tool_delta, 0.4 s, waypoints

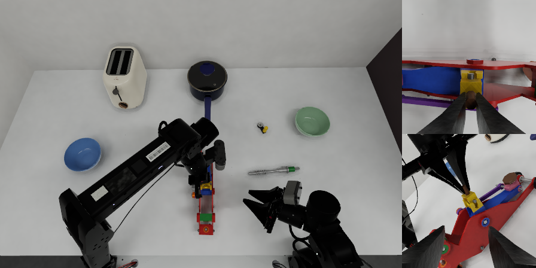R 130 651 122, -86 28 42, 50 58 64, 42. L 4 679 180, 28 94 -20, 1 -21 -98, 9. Camera 805, -1 90 44, 100 1 0

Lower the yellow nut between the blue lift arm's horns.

R500500500500500500501 L499503510517501505491
